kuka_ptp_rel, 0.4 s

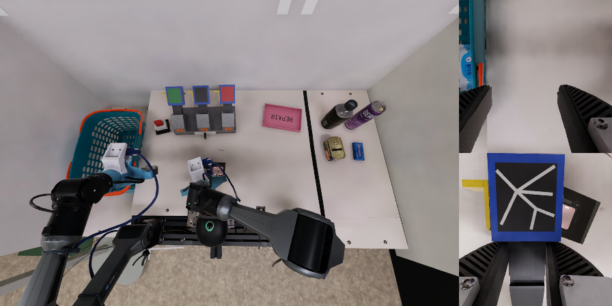R joints 70 110 -76 -17 52 62, 186 69 37, 28 8 -96, 33 -94 2, 36. L joints 1 56 -40 -1 57 4, 216 297 121, 38 0 -93, 0 -100 0, 68. Camera 111 -27 698, 28 1 -96, 1 -100 -1

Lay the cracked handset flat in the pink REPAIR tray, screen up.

R: PTP_REL {A1 -7.04, A2 -3.61, A3 1.64, A4 3.51, A5 1.33, A6 -14.77}
R: GRIP(0.0)
L: GRIP(67.8)
